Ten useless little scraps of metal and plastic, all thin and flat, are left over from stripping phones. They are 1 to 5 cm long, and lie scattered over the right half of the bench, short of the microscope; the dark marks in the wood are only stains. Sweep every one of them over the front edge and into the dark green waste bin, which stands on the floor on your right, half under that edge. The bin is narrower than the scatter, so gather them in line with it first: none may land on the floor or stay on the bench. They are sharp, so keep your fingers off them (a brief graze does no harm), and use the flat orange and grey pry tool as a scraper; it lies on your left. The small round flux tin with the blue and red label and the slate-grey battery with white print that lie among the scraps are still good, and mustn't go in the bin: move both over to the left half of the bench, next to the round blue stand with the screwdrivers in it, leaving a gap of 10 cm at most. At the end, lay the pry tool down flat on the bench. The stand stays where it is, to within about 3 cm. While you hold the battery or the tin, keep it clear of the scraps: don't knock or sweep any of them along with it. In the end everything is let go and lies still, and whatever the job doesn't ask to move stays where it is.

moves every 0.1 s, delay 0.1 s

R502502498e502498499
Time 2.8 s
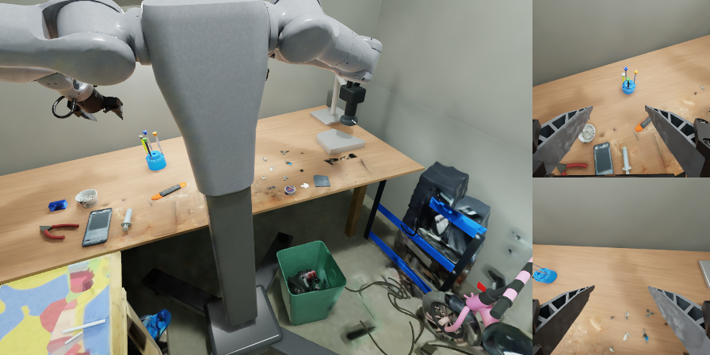C537 R479605533475583550589499546082e566558465 L372605466496583556600499508083e361519360

R509508492499499499500e509491496
R520517484497498497500e517482491
R532524476495498495500e523472486
R542529467494499494500e527463482
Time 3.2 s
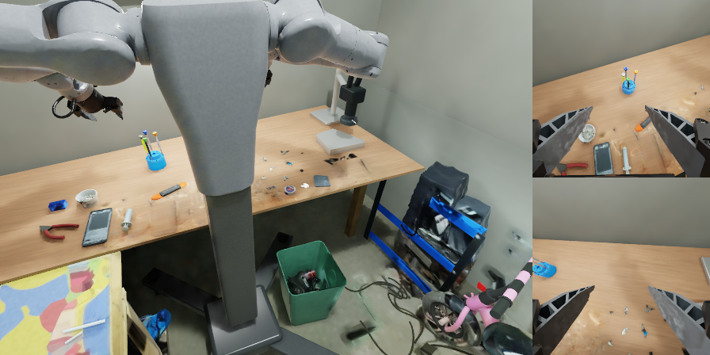C537 R484609528475584547588499548082e571553462 L372605466496583556600499508083e361519360

R551532459493499493500e529455477
R558531450490499493500e527448472
R562527444489501494500e523442469
R564520440489503495500e517439466
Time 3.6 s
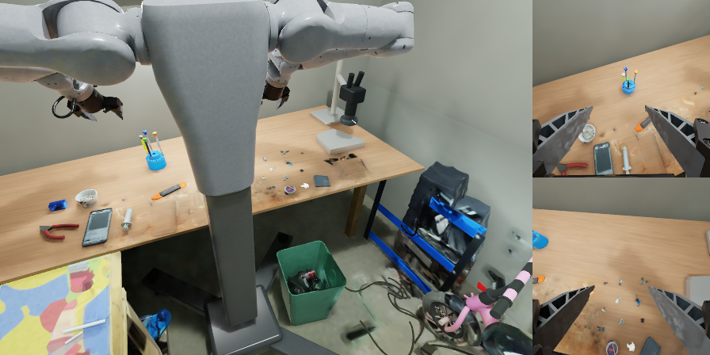C537 R502621510480591536587500550082e581535453 L372605466496583556600499508083e361519360

R561512439489504497500e510438464
R556507437488505497500e502440465
R549500441489507498500e496445468
R538494449492507500500e492451471
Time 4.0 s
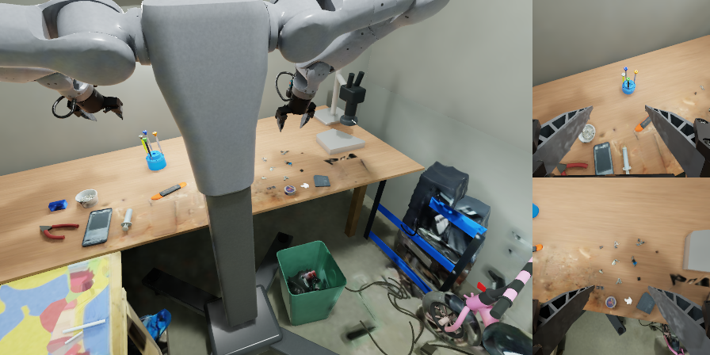C537 R523626485482596522589506545082e584513440 L372605466496583556600499508083e361519360

R530492458494507500500e490460475
R521492469495506499500e491471482
R512495482497504499500e494483489
R504498493e497493496
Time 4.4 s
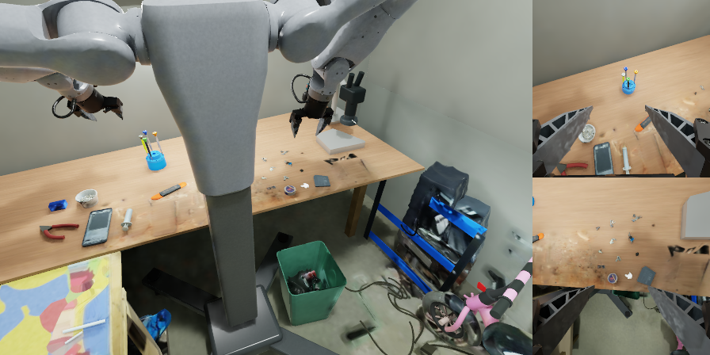C537 R533623470484597515593510537082e581498431 L372605466496583556600499508083e361519360

R501500498
hold
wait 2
R501503503501500501500e500501502
R504512509503503501500e503508509
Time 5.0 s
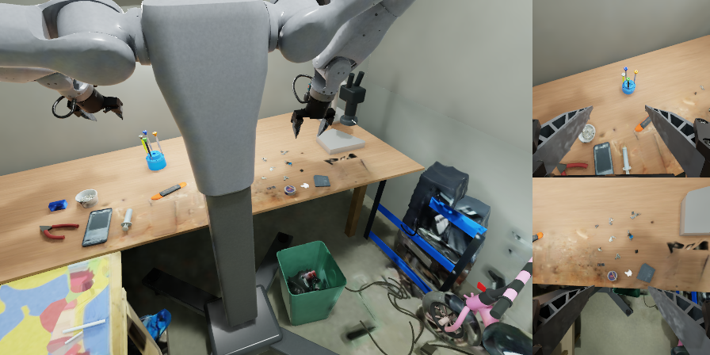C537 R534623469484597515593510536082e581498431 L372605466496583556600499508083e361519360

R510525516504506500500e506519518
R513537519505508500500e508530525
R517547518506511500500e508539528
R519555511506512500500e506547528
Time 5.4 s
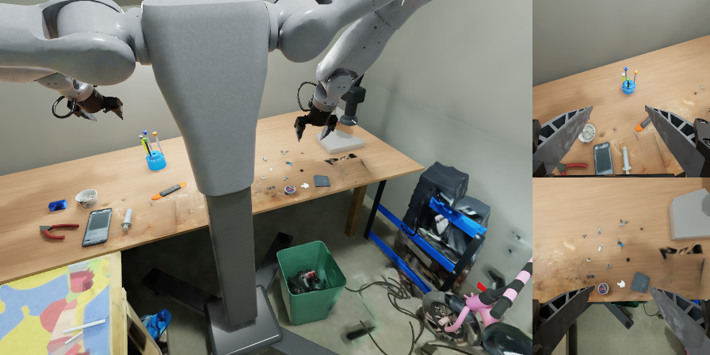C537 R539634478486595526596507526082e583506438 L372605466496583556600499508083e361519360

R520560503506512499500e504552525
R520560495505512498500e501554519
R518556487504511497500e499552513
R515547483504509497500e497545507
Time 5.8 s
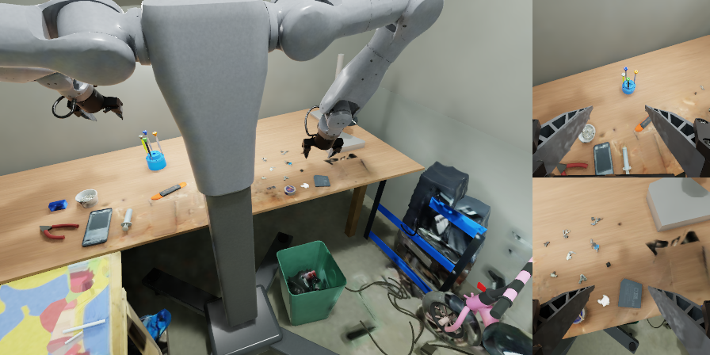C537 R549656482494592539600503509082e584525446 L372605466496583556600499508083e361519360

R509536482502507498500e497535503
R505523487500504499500e498522501
R501510493e499510500
R500502498
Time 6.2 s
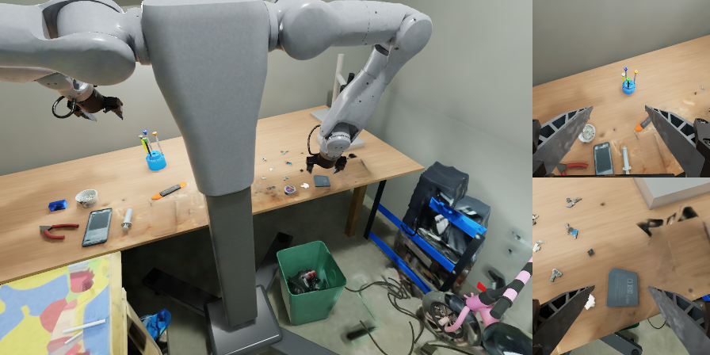C537 R553668477500591542600500500082e583537448 L372605466496583556600499508083e361519360

hold
hold
hold
R500502501
R500505501
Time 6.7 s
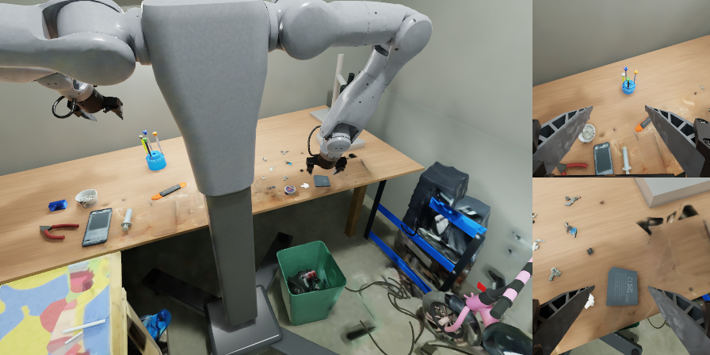C537 R553668476500591542600500500082e583538448 L372605466496583556600499508083e361519360

R500506501
R499505501
R500505501500500500493
R500505501500500500493
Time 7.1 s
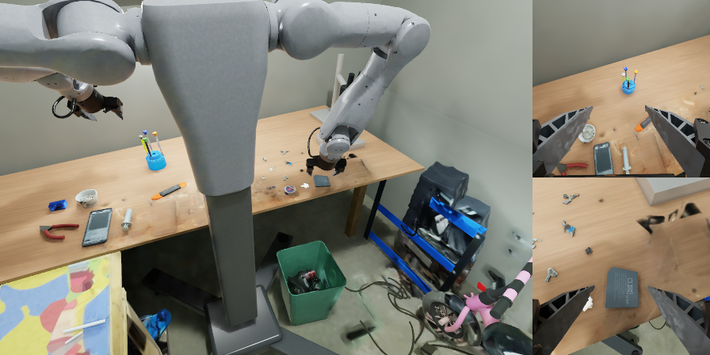C537 R553670477500591542600500500081e583539448 L372605466496583556600499508083e361519360

R500506501
R499505501
R499505500
R500506500
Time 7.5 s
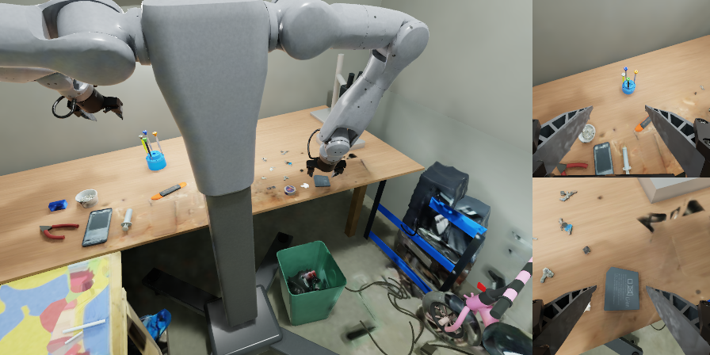C537 R553672477500591542600500500076e583541448 L372605466496583556600499508083e361519360

R500506500
R500505500
R499505500
R500505500
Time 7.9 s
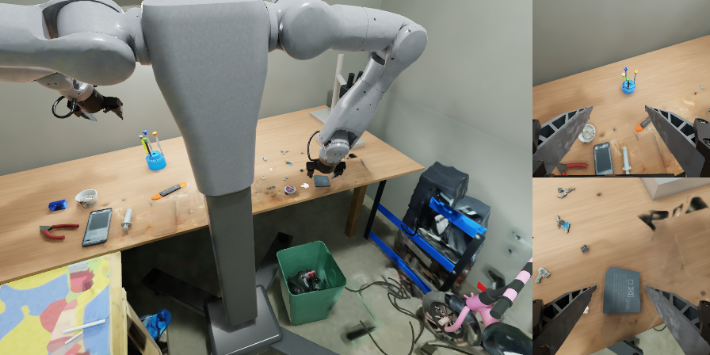C537 R553674477500591542600500500076e582543448 L372605466496583556600499508083e361519360

R500505499
R500504499
R499503499
R500503499
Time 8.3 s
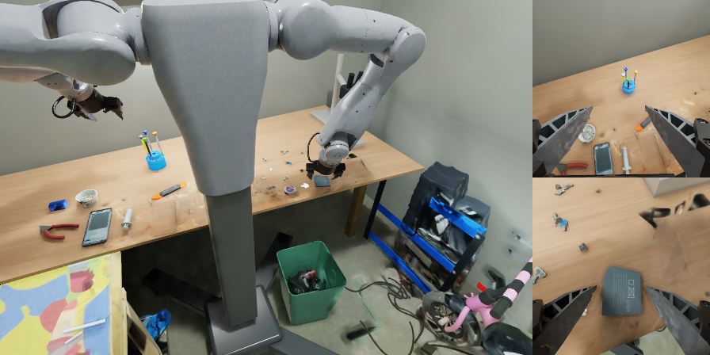C537 R553675477500591542600500500076e582544448 L372605466496583556600499508083e361519360

R500503499
R500503499
R500503499
R500503499
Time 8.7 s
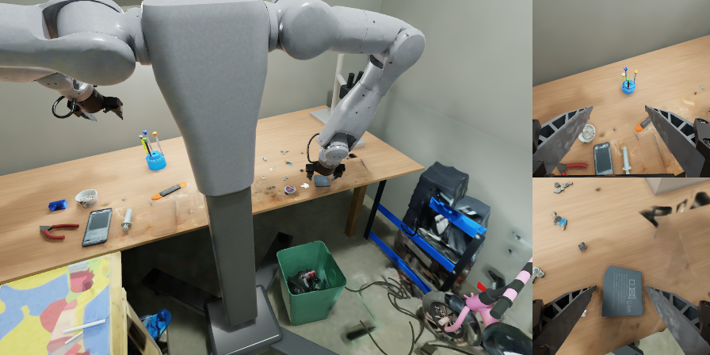C537 R553676478500591542600500500076e582545448 L372605466496583556600499508083e361519360

R500500500
hold
R500499499
R500498499
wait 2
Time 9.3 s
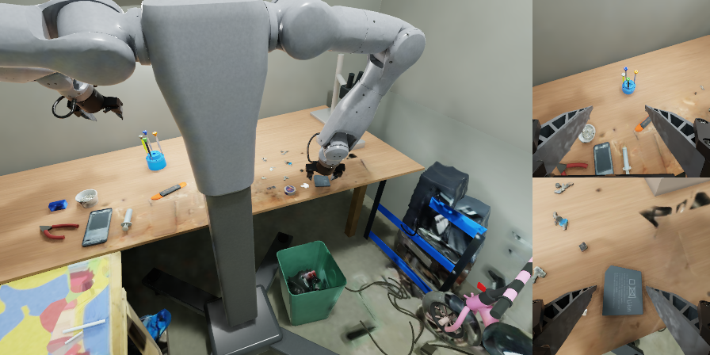C537 R553676477500591542600500500075e582545448 L372605466496583556600499508083e361519360

hold
R501501500
hold
R501501500500501500460
R500501500500501500460
R500500500501500500460
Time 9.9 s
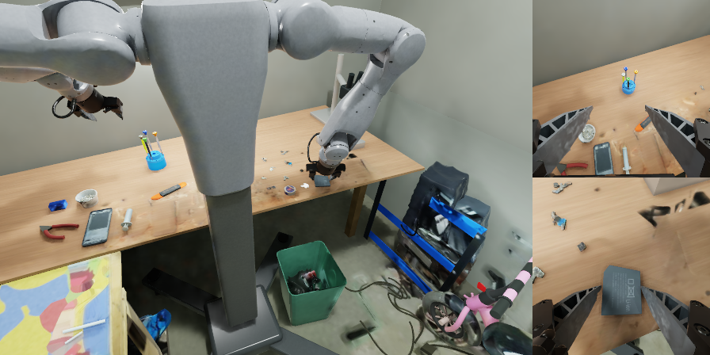C537 R553676477500591542600500500060e582544448 L372605466496583556600499508083e361519360

R500500500501500500460
R500501499500500500460
R500501499499500500460
R500479499
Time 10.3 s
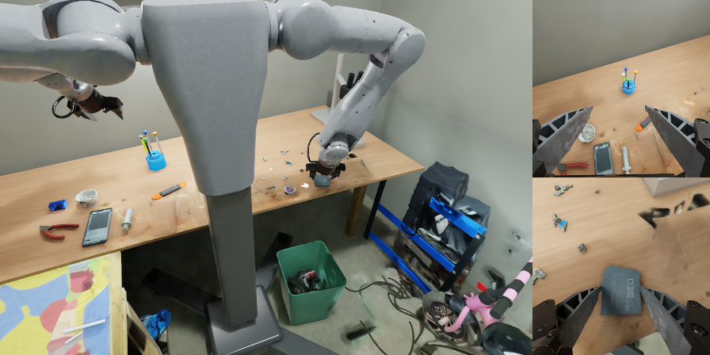C537 R553676478500590543600500499058e582543448 L372605466496583556600499508083e361519360

R500456500
R502466503
R503488503
hold
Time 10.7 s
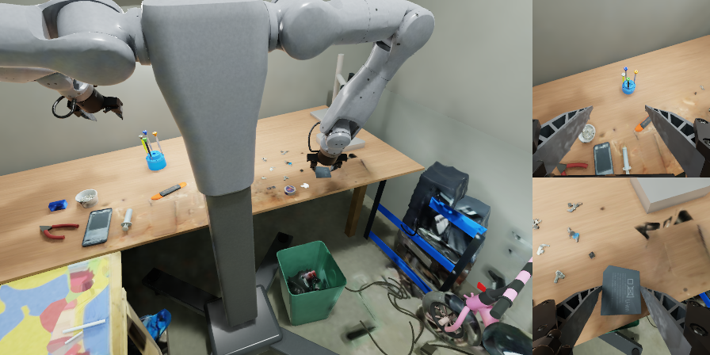C537 R553665477500591542600500499058e584534448 L372605466496583556600499508083e361519360

hold
hold
R485500503501497500490
R470500505501494500490
R459500506500493502490
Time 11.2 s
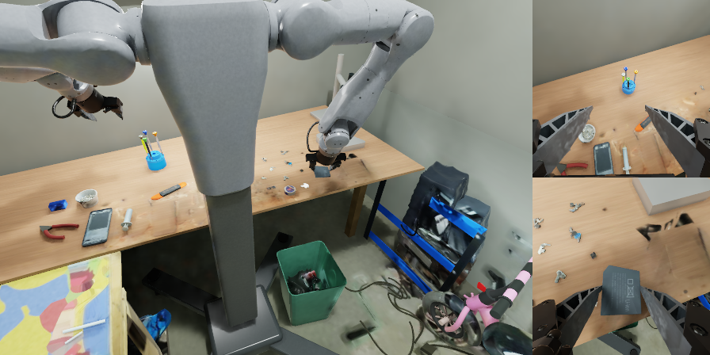C537 R550665478500591542600498502058e584535448 L372605466496583556600499508083e361519360

R473500504500496501490
R474499505500496501490
R468500505500494501490
R460499507501493501490
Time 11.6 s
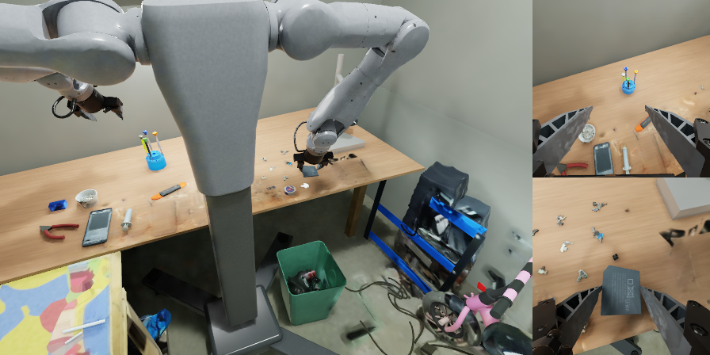C537 R538665479497591542599499510058e583540449 L372605466496583556600499508083e361519360

R473500504500496501490
R472500504500496502490
R468500505500494500490
R459499506500493501490
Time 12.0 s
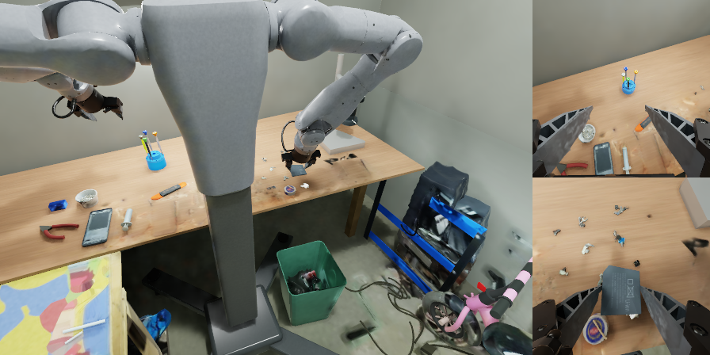C537 R527665481494591541598498518058e581545450 L372605466496583556600499508083e361519360

R471499505501495502490
R473499505501495502490
R468500505500494500490
R460500507500494501490
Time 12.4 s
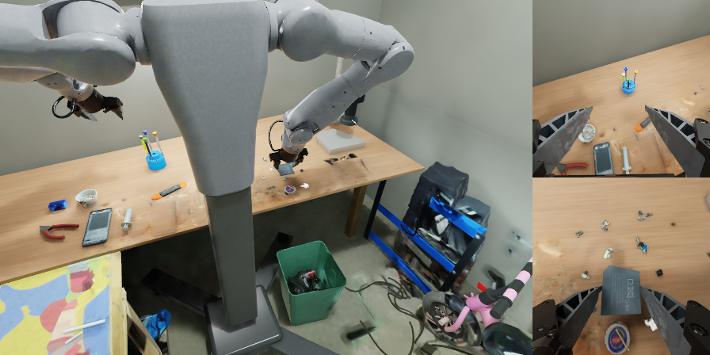C537 R515665482490591541597499526058e578551452 L372605466496583556600499508083e361519360

R472500505500496502490
R474499505501496501490
R469500506501494500490
R459499506500493501490
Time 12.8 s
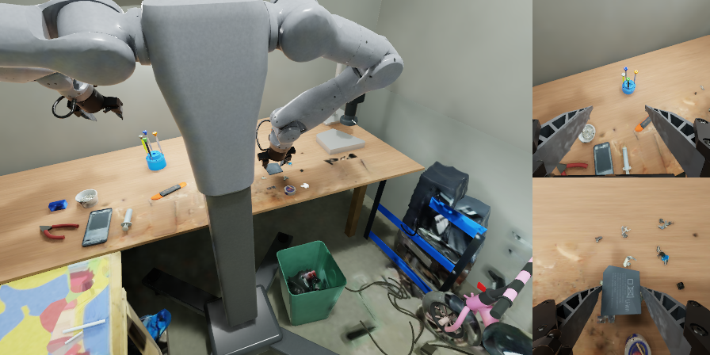C537 R503665484487591540594499533058e574558454 L372605466496583556600499508083e361519360

R474499505500496501490
R473499505500496501490
R469501506500494500490
R459499507501493502490
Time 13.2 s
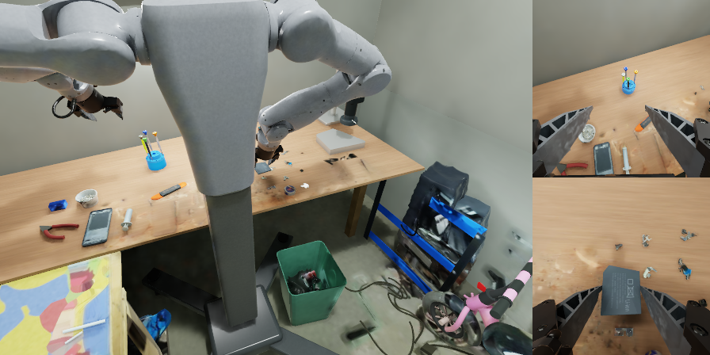C537 R492665485484591538591499541058e569564456 L372605466496583556600499508083e361519360

R473499505501496501490
R474499504500496501490
R469500505500494500490
R461499507500493501490
